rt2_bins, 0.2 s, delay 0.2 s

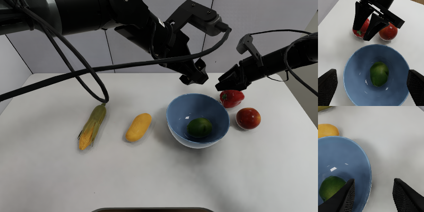R 412 -214 160, 21 71 -67, 87 -44 -20, 43. L 330 -90 283, 29 -64 -71, -91 -43 1, 84. Camera -5 -10 533, 65 0 -76, -1 -100 0

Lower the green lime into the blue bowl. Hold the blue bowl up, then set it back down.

0 128 128 128 128 128 128 143 128 128 128 128 128 128 38
